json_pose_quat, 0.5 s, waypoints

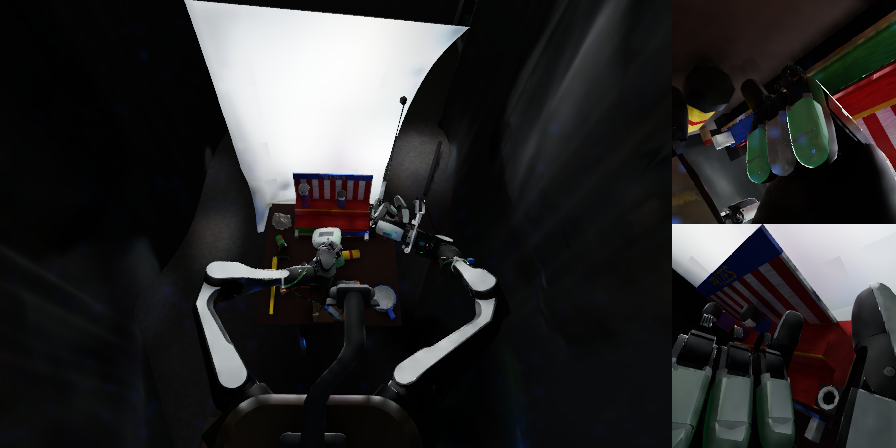R 596 -197 174, 87 4 -50, 6 -100 2, 44, tips 45 106 70, 47 38 75, 21 76 6, 35 74 -11, 48 72 -25. L 471 -33 23, 11 -61 -78, 98 18 0, 48, tips 30 -107 74, 31 -33 78, 20 -73 13, 36 -71 1, 49 -73 -16. Camera -101 -20 1123, 54 0 -84, 0 -100 1
{"right": {"position": [0.596, -0.197, 0.174], "rotation": [0.007, -0.865, -0.029, -0.501], "gripper": 0.044, "thumb": [0.045, 0.106, 0.070], "index": [0.047, 0.038, 0.075], "middle": [0.021, 0.076, 0.006], "ring": [0.035, 0.074, -0.011], "little": [0.048, 0.072, -0.025]}, "left": {"position": [0.471, -0.033, 0.023], "rotation": [0.252, 0.607, 0.724, -0.210], "gripper": 0.048, "thumb": [0.030, -0.107, 0.074], "index": [0.031, -0.033, 0.078], "middle": [0.020, -0.073, 0.013], "ring": [0.036, -0.071, 0.001], "little": [0.049, -0.073, -0.016]}}

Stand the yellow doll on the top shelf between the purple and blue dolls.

{"right": {"rotation": [0.007, -0.865, -0.030, -0.501], "gripper": 0.051, "index": [0.047, 0.039, 0.075]}, "left": {"position": [0.471, -0.033, 0.018], "rotation": [0.251, 0.606, 0.725, -0.210], "gripper": 0.000, "thumb": [0.031, -0.098, 0.073], "index": [0.031, -0.041, 0.076]}}
